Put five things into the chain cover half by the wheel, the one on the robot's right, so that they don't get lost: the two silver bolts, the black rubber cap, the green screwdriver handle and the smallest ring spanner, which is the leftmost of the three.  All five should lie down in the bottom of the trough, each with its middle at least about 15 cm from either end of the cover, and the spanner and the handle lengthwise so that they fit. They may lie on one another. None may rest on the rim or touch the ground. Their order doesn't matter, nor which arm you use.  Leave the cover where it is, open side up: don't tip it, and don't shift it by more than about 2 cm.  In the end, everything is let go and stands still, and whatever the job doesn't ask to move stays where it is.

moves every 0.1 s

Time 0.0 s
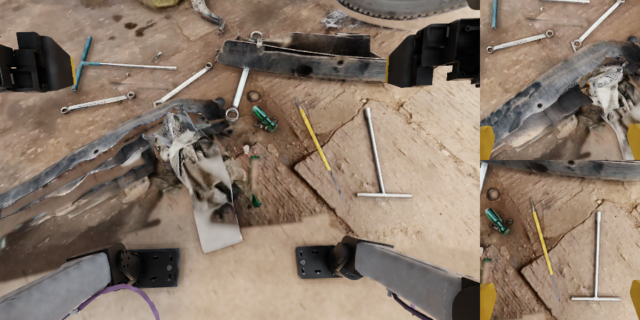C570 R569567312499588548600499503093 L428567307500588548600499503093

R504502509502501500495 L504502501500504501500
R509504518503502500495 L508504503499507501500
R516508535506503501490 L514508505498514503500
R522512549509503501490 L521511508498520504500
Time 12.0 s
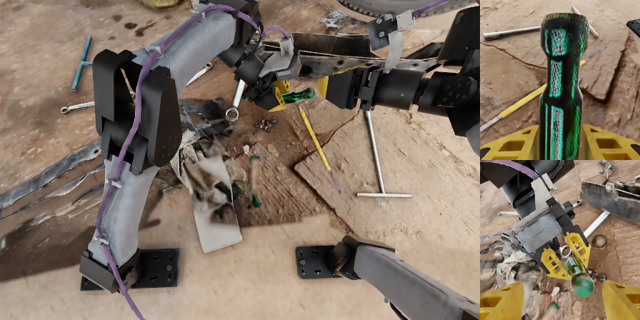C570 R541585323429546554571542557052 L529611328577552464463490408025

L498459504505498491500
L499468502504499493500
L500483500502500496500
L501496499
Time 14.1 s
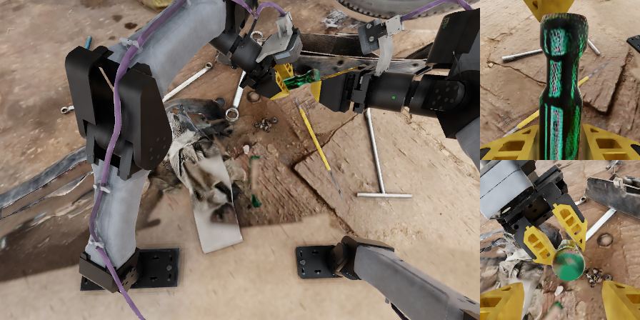C570 R537587323428546551569543558052 L529601329582547467464497407025

R493507516501503499500 L499504500
R494508518501504499500 L499503501
R494509518500504499500 L499503500
R495510518500504500500 L500503500
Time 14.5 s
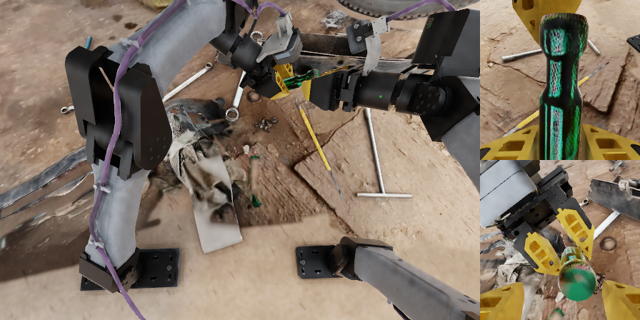C570 R534588324428546552569542559052 L529601329582547467464497407025

R499508516499504500500 L500503500
R502507514499504499500 L500503500
R503505512500503499500 L500503500
R503504511 L500503500
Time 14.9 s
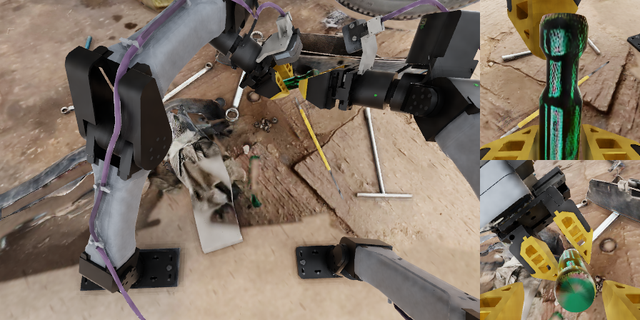C570 R533589325428546552569542558052 L529601329582548467464497407025

R502504511500503499495 L500502500
R502505510499503499495 L500502500
R502504508499502499490 L500502500
R502501506500501500490 L500502500
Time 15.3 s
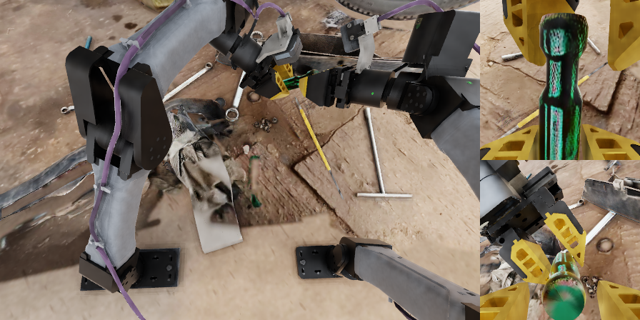C570 R534591327429547553571543557042 L529601329582548467464497407025

R501499504501501500490
R501497502501500500490
R501497501501500500490
R500497500501500500490
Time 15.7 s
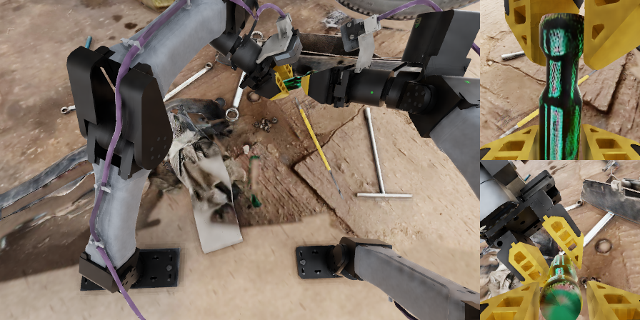C570 R534591328430547553571542556028 L529602329582548467464497407025

R500498500501500500490
R500498500501500500490
R500497500501500500490
R500497500501500500495
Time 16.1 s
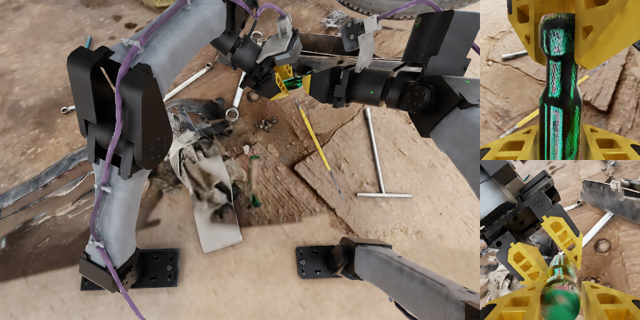C570 R534591328430547554571542556022 L529602329582548467464497407025

R500497500501500500495
R500498500501500500495
R500498500501500500505
R500497500
R500498500
R500498500
R500498500
R500498500
R500498500
R500498500
R500498500
R500498500
R500498500
R500498500
R500498500 L500500500500500500517
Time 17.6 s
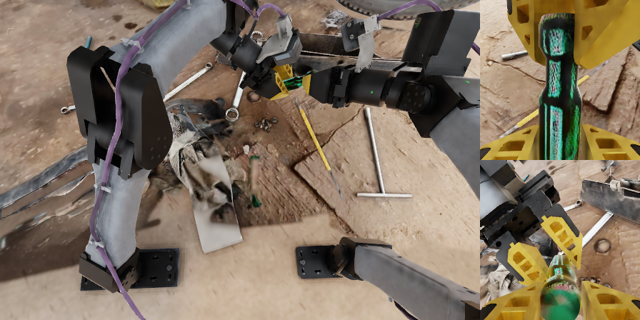C570 R534591328430547554571542556022 L529602329582548467464497407027

R500498500 L500500500500500500517
L500500500500500500511
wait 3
L494498502
L488496504
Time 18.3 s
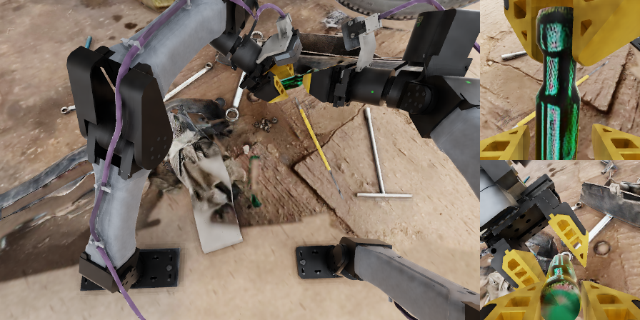C570 R534590328430546554571541557022 L529601329581548467464497407040

R507498497498501499500 L474494509499498503500
R515495496498503498500 L461493514497496505500
R526495507496509494500 L451497516492489513500
R536498517494514490500 L447502513488485519500
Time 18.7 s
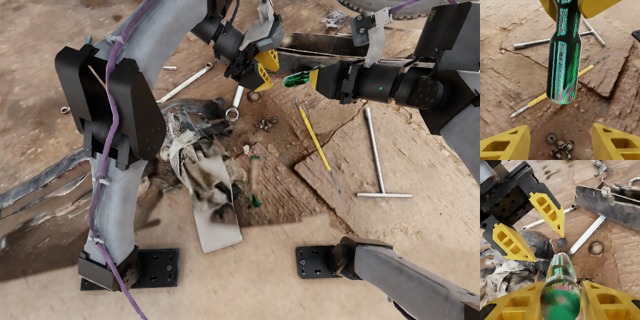C570 R538587330433547558575540553022 L518600336581551472471495405040

R546505531491520485500 L450507508484480524500
R555516541486525482500 L454505507483477526500
R564527548482529480500 L455501506484474526496
R569530549480532478500 L454496506485472526500
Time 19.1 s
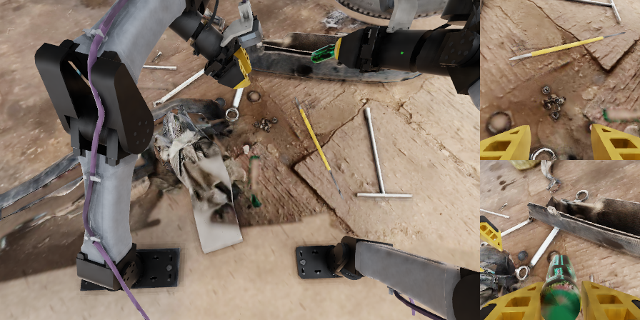C570 R552584344456558568590528534022 L506606340573565479495475403038

R573529549480533477500 L453492506487470525500
R575527548481534476500 L453489509489469525500
R577528546481535476500 L452491509490467524500
R578530544481535476500 L452492511492466523500
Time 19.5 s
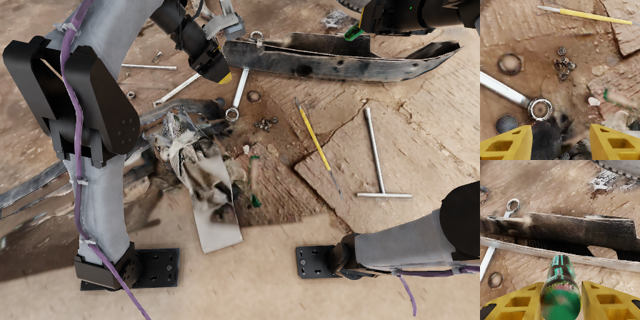C570 R571584363490571570599509505022 L493608343560579488528465411037

R576532539482534476500 L452492511493465522495
R573533534482532475500 L452491514496464522495
R566537524482530476500 L453491516498464521500
R560539519483529476500 L452491517499463520500
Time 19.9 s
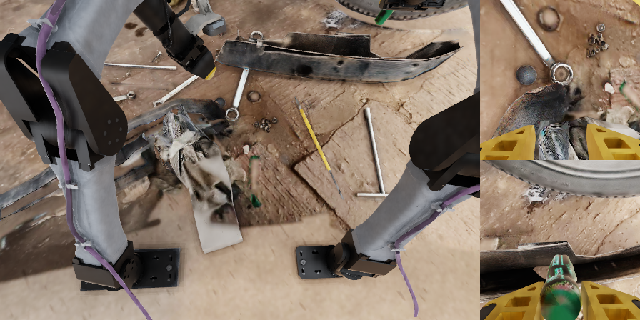C570 R589587378524574563597487477022 L481610347545589496562466429033

R548540509483525479500 L452491518501462519500
R541539503484521481500 L451490518502461519500
R530535497485516485500 L450490518504461518500
R521530495487512488500 L450490518505460518500
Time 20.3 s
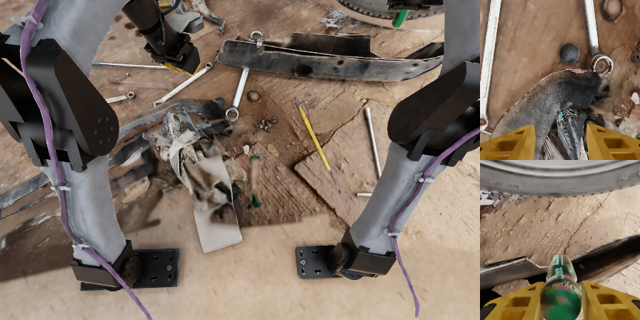C570 R600591382545572552588472463022 L468613350528596504587476457033

R513526494489509492500 L449494517505460517495
R508525493490507494500 L448496518505460516495
R505526494491505496500 L447503517503459515500
R504527495491504497500 L445509515501459514500
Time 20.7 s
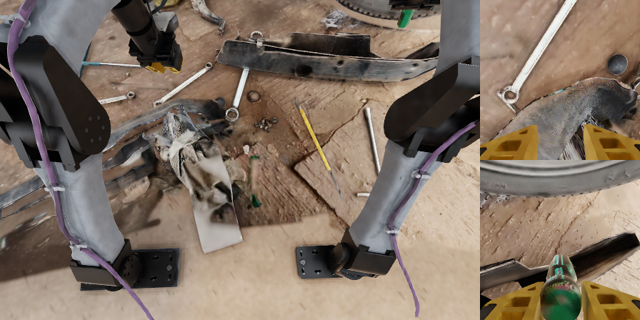C570 R602591382549572550586468460022 L456616354513599509599488491028

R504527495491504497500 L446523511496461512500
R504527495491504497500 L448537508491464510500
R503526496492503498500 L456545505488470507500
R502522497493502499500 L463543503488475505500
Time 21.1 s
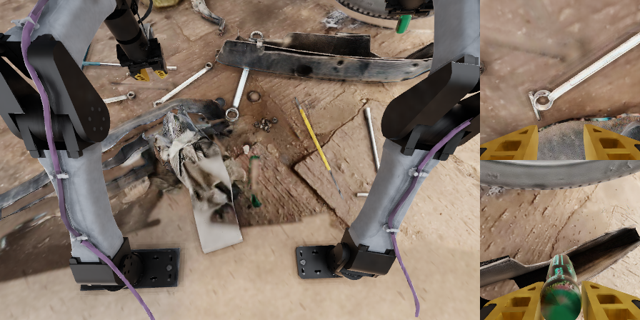C570 R603595381552573545584465460022 L443628356505600502597494524028

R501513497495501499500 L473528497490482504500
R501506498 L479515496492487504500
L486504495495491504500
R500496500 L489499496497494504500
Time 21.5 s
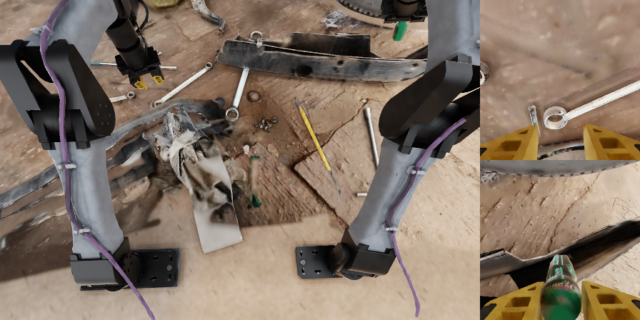C570 R603599381553574541584462461022 L439635357505600496593496535028

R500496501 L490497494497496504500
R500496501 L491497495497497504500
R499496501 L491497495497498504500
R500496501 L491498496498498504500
